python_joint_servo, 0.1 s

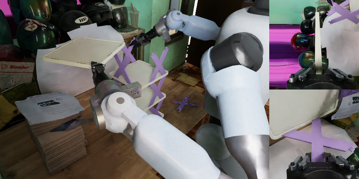R joints -7 45 -16 98 -56 25 -45, 666 -115 473, 71 42 -57, 0 80 60, 31. L joints 104 -53 -80 -129 24 -27 16, 416 337 589, 92 -39 0, 0 0 -100, 15. Camera -133 683 893, 58 -60 -55, -72 -70 0
right.servo_j([-0.125, 0.782, -0.285, 1.713, -0.975, 0.443, -0.785])
right.gripper.move(0.031)
left.servo_j([1.817, -0.930, -1.401, -2.258, 0.423, -0.474, 0.282])
left.gripper.move(0.015)

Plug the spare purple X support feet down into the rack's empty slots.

right.servo_j([-0.128, 0.784, -0.293, 1.707, -0.973, 0.446, -0.788])
right.gripper.move(0.000)
left.gripper.move(0.000)
